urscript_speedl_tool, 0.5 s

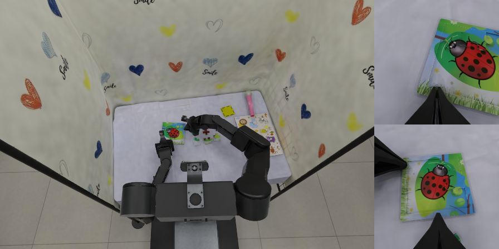R -33 1205 642, -68 73 11, 16 -1 99, 0. L -161 1253 580, -12 69 71, 98 -2 19, 3. Camera 1271, -2 87 49, 100 2 0

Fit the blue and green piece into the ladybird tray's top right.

speedl(in_tool([-0.010, 0.140, -0.097, -0.32, -0.08, 0.13]), a=5) # right
rq_move(255) # right
speedl(in_tool([0.000, 0.000, 0.000, 0.00, 0.00, 0.00]), a=5) # left
rq_move(249) # left
